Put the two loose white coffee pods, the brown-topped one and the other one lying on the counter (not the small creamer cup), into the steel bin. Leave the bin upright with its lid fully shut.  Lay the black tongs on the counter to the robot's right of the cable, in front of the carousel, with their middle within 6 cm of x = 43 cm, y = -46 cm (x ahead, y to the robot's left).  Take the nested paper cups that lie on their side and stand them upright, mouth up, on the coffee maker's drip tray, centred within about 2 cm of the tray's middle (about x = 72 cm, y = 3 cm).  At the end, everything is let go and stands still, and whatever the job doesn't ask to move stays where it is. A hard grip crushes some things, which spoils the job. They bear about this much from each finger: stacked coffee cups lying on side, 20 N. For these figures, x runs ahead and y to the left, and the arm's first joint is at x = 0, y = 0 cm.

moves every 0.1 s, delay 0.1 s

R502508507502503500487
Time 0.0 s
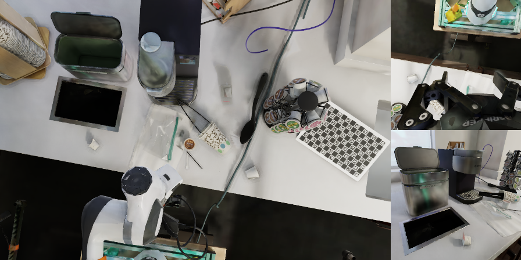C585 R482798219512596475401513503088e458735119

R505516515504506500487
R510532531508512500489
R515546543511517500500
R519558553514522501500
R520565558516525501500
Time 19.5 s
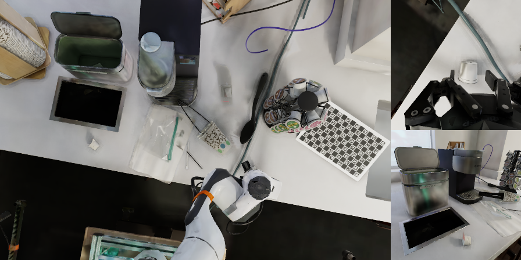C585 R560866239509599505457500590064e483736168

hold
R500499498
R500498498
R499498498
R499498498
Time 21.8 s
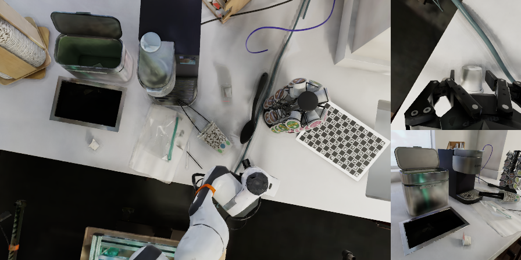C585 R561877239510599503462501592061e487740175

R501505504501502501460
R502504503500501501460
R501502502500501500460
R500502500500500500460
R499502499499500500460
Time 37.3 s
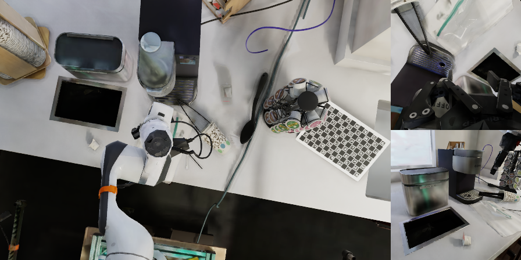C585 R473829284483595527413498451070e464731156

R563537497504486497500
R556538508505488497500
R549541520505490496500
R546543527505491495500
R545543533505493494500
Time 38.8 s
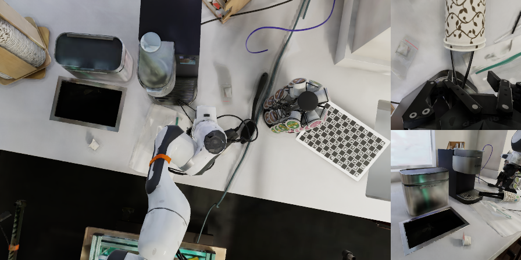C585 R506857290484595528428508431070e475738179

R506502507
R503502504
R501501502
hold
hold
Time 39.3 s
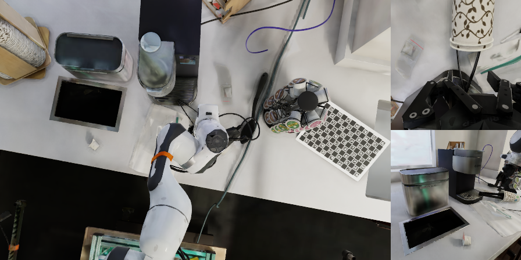C585 R508858292485594529428510432070e475739180

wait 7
R501499498502499503500
R503498497503498507500
R504507498504497508500
R504516498503497509500
R500528500501497507500
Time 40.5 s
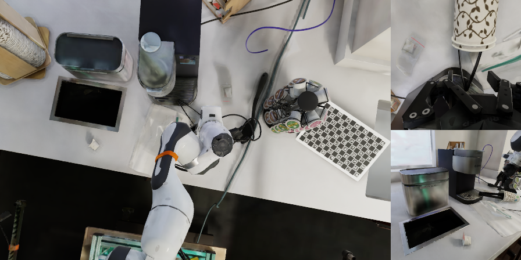C585 R509858293479592534428509431070e476739181

R495537503500498505500
R493537506499498503500
R495534509
R498524509
R500516508
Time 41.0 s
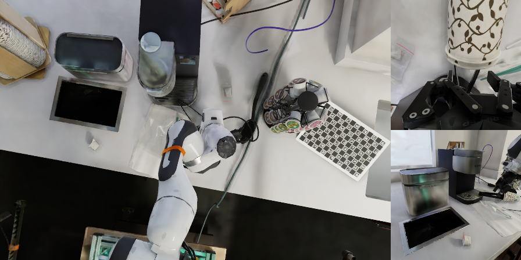C585 R507870292475591533429506430070e479742186

R502509507
R503505506
R503503505
R502503504
R502503504500500500460
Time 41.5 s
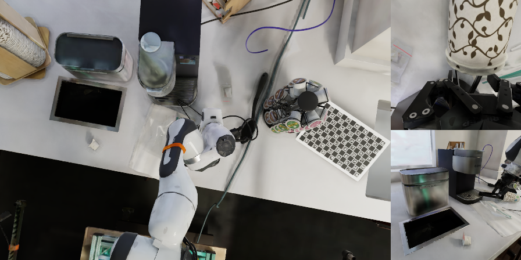C585 R507871293475591533429506430070e479744188

R501503504500500500460
R501503503500500500460
R501503502500500500460
R501502501500500500460
R501502500500500500460
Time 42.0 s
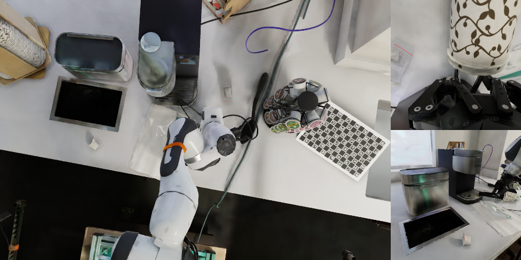C585 R507872294475591534429506430050e480744188

R501502500500500500460
R500502499
R500502499
R500502499
R500502499
R500502499
R500502499
R500502499
R500502499
R500502499
R500502499
R500502499
R500502499
R500502499
R500502499
R500502499
R500502499
R500502499
R495500504
R489497509
R482494516
R475492522
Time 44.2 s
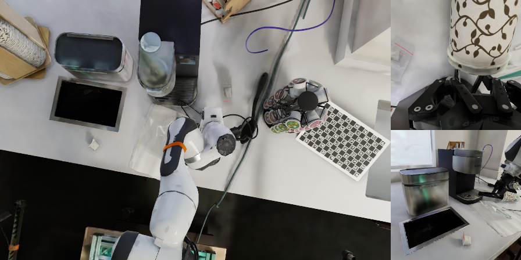C585 R506872295474590534430507429050e480745189

R469489528
R466486530
R467484531
R468482531
R476472526
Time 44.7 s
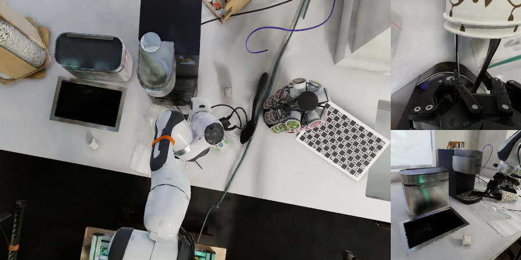C585 R494870305473590534430506429050e477746192

R482464521
R490459513
R494456505
R496464498497501501490
R496471493497501501490
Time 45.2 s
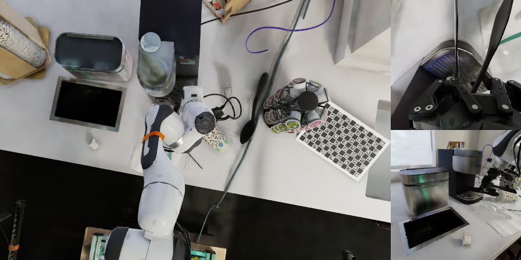C585 R491862312475590536430509429050e476746193

R496478491497501501490
R496483491496501501490
R496484491496501501490
R496484491496501500490
R497485493
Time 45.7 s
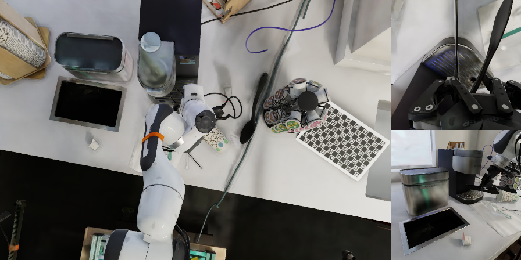C585 R491860312475590534429507430050e475745191

R496488495
R497494496
R499500497
R500504497
R501505497
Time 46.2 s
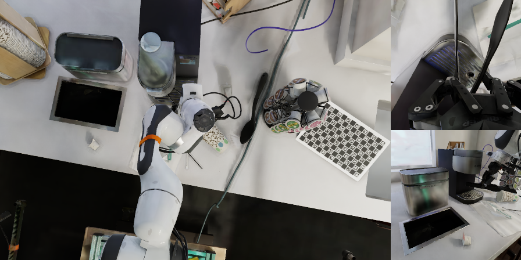C585 R490856311475591533429506430050e474743189

R501504499
hold
R501500502
R501500502
R501500502
R501500502
R501500502
R501500502
R501500502
R501500502
hold
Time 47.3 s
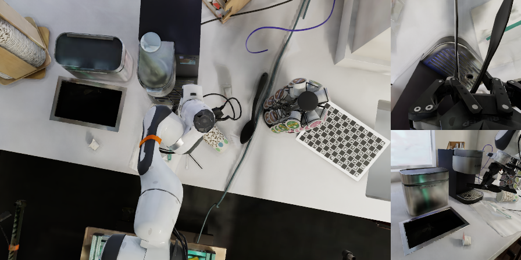C585 R490856310475591533429506430050e474743189

hold
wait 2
R500490500497499500490
R501480499494498499490
R512469488491498498490
R522462477488498499490
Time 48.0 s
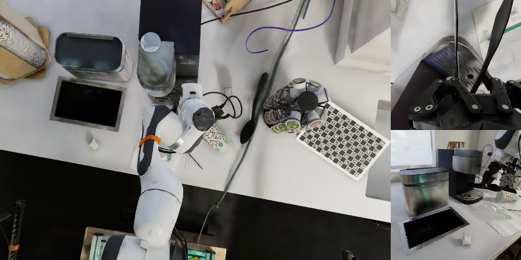C585 R491854310477593530431506428050e474743188

R540467460490499499490
R552474448492500500490
R559483439494501500490
R561488432495500500490
R559492431496499500490
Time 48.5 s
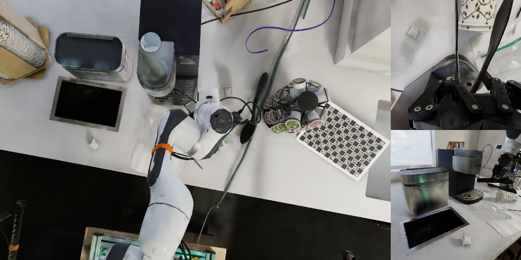C585 R511845296480595523431503428050e476739181

R557493431496498500490
R558496434497498501490
R560499436497498502490
R563504438498498502490
R566508441498497502490
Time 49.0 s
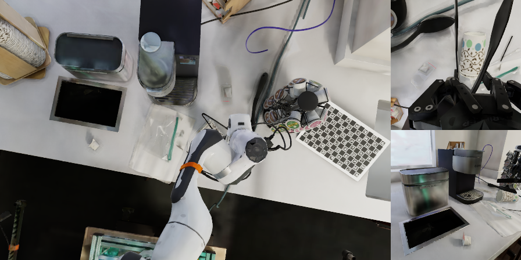C585 R537845273482596520432502427050e480737174

R566510443498497502490
R567512446499497503490
R569515451499498503490
R571517455499498504490
R566523464500498504490
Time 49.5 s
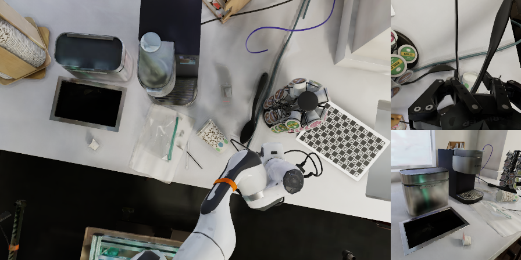C585 R564850251483597518434502425050e488739173

R560529473500498504490
R552539483500498504490
R546546490500499504490
R539549495501499504490
R537549498501500504490
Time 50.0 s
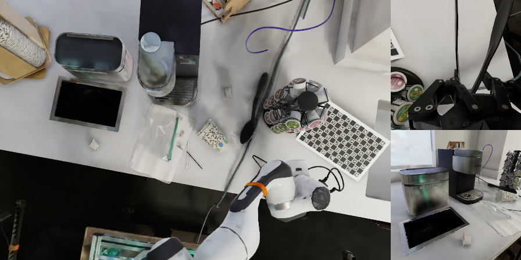C585 R583863240482597516435501424050e499747179

R528541502502500503490
R521534505502500502490
R513525508503500502490
R508520509503501501490
R506513509503501501490
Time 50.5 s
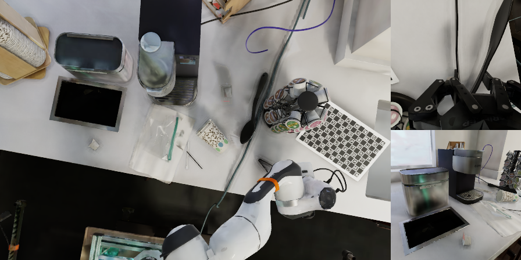C585 R589877238480597515435499424050e507754184

R505508508503501501490
R504505507503501501490
R504505507503501501490
R504505506503501502490
R504505506503501502490
R504505506503501502520
